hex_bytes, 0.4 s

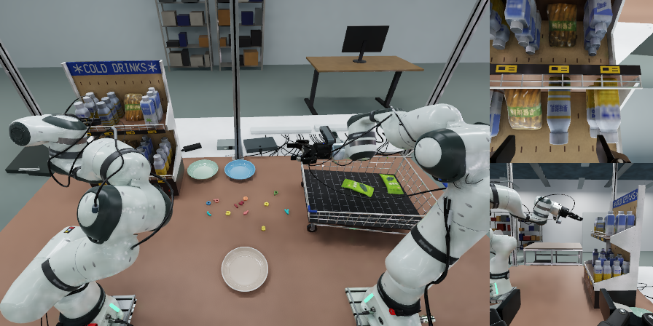R 186 590 841, -100 0 -4, -4 0 100, 89. L -663 472 906, -7 39 92, -100 -2 -7, 89. Camera 996, 0 61 79, 100 0 0

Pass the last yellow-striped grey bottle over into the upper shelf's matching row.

80080080080080080000F7FE7F87F78017F7808000
